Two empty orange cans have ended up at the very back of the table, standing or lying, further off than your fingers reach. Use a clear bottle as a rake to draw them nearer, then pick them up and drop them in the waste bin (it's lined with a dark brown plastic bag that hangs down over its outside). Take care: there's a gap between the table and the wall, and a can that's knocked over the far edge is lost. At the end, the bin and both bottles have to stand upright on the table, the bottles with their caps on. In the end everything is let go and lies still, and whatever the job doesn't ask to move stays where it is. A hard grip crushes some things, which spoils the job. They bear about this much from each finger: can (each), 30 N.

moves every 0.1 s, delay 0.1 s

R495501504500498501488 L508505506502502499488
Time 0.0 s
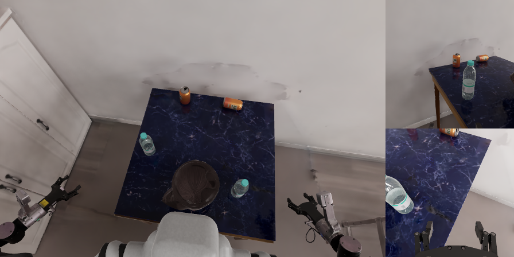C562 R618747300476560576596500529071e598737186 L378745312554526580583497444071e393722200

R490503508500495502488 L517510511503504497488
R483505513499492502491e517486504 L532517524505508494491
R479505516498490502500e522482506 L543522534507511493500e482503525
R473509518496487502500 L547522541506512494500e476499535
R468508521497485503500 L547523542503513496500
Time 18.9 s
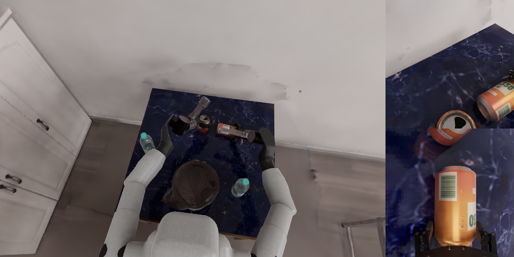C562 R565797402469580552522453585070e596735289 L523781411547571552574500433069e452730309

R500500500500500500488 L500500500501500500488
R500500500500500500488 L500500500500500500488
R500500500500500500494 L499501500500500500494
R500500500500500500494 L499500500500500500494
R499490494500499501494 L499491498501501500494
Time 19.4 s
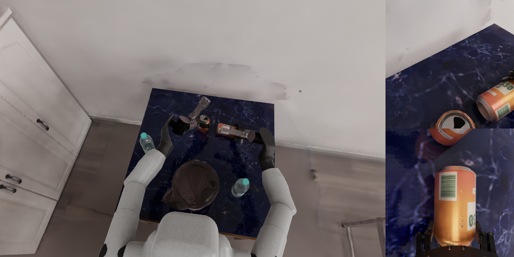C562 R565797402469580552522453585065e597735288 L523781411547571552574500433065e451730309

R499479489500499502504 L497483495501502500504
R496464474499497506500 L496472490504507500500
R491456460498495510500 L496465484506512499500
R490452454499495511500 L493460477507515500500
R490453452498495511500 L492458474507515500500
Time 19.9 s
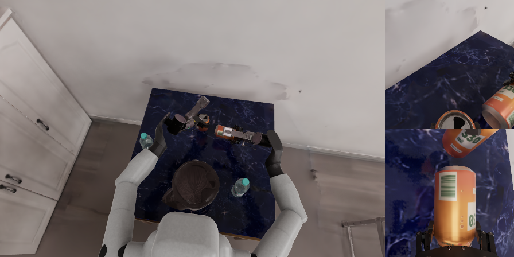C562 R560782389458577548522457588065e607734280 L522769406555567550565503424065e441730308

R490452451498494511500 L493455472507514500500
R491452452498494510500 L493455470506513500500
R491452452497494510500 L494455467505513500500
R489453452497495510500 L494456466505512500500
R489453452497495509500 L494457464504511500500
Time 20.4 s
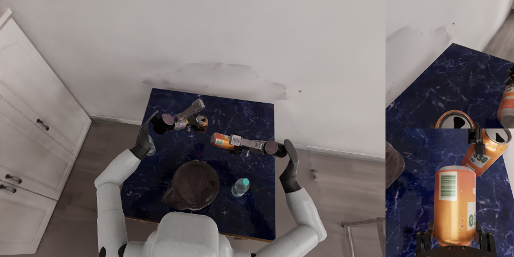C562 R551757365437568539521466592065e619731266 L518747390567562541545511411065e423725306

R489454451497494508500 L495458463503511500500
R488455451496494507500 L495458463503510499500
R487456450495494506500 L494459461503510499500
R483459448494494505500 L494462459502510500500
R481462448494494503500e511479489 L494463458501509500500
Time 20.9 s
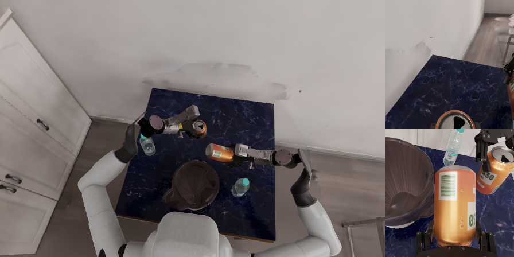C562 R542734339424560526515477596065e625725257 L515728371574560530527514405065e411718302

R474473447492493500500e507481499 L494466457501509500500
R470484448490494496500 L494469457501509500500
R464503455490494493500 L494474460500508500500
R461518464491493490500 L495478462500507500500
R470519476494495492500 L496486472500505500500
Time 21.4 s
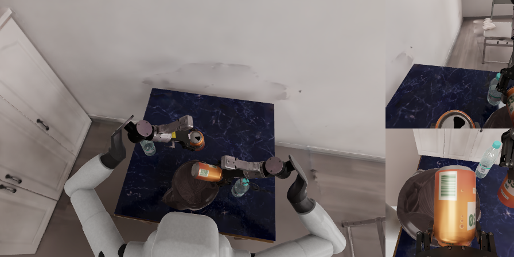C562 R527728316425566508506495600065e626720260 L511713349578560518512514402065e403711299

R480513486497496495500e495492516 L497491480500503500500
R492507495e501489505 L498496490e494491496
R499502499 L499497497e496492498
L499500501
hold
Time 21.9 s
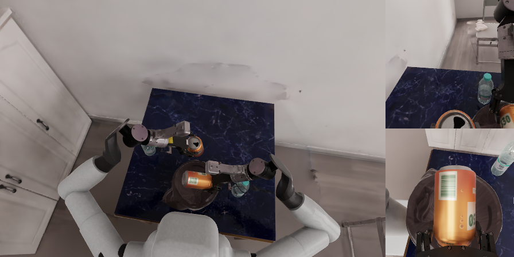C562 R520732311429571501501500600065e623719267 L510710343578560515509514401065e400709296

hold
R501500500500501500514 L498498487499502501500
R501500500500501500506 L497496474498504501500
R512496501500499501505 L494501454496508501500
R522492502500498503500e515480479 L491508441495510501500
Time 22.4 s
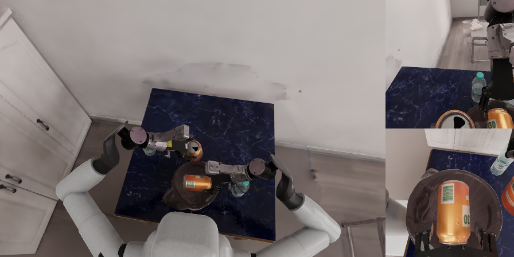C562 R520732310429570501501500600070e624718264 L509710335578562510504511401065e398708294

R540484505500501506500e524471457 L489524444494508502500
R554478506500504508500 L490535451493507502500e479505470
R557478506500509509500 L493532467494505502500e484501477
R553483505499512509500 L495525482496502502500
R538491503499509505500 L498512492
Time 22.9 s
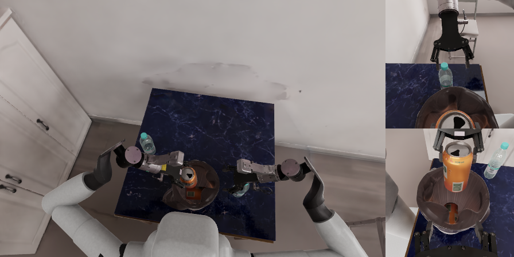C562 R541722310419558504504499600070e632704243 L504721313576564495492502400065e389710284

R526497504499507502500 L499505497
R511499501500503501500
R505501501 Le498495498
Le498495498
hold
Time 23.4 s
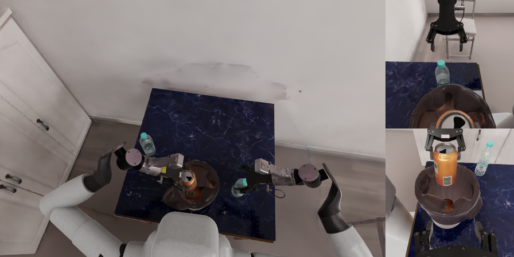C562 R549720311418556510512499599070e632694230 L503723311576564493491500400065e388710282

hold
hold
L500499500500500500514
L500499500500500500506
L491496499500501498505
